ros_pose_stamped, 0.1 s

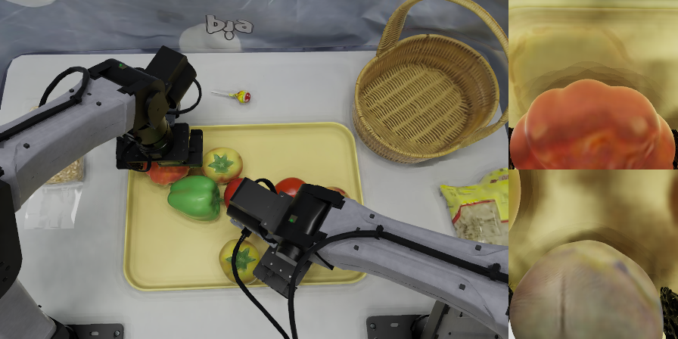R 137 -81 37, -2 -2 -100, 81 -58 0, 94. L 306 136 37, -1 0 -100, 1 -100 0, 94. Camera 55 -7 721, 32 -2 -95, -3 -100 1
right_pose: {position: {x: 0.1373, y: -0.0811, z: 0.0371}, orientation: {x: 0.890, y: 0.456, z: -0.012, w: 0.007}}
right_gripper: {position: 0.0940}
left_pose: {position: {x: 0.3061, y: 0.1362, z: 0.0367}, orientation: {x: -1.000, y: -0.005, z: 0.007, w: 0.002}}
left_gripper: {position: 0.0940}

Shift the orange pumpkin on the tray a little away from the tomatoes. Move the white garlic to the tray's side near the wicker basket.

right_gripper: {position: 0.0884}
left_gripper: {position: 0.0883}
